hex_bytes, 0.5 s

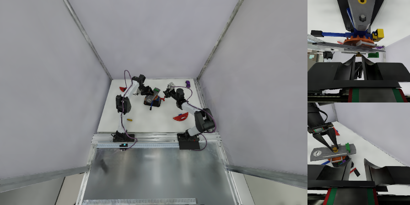R 101 770 566, -62 14 77, 76 -12 64, 42. L -33 809 553, 50 87 -4, 8 0 100, 20. Camera 970, -2 87 49, 100 2 0

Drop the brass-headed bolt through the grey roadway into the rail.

80080080080080080086980E804803800800800FFF
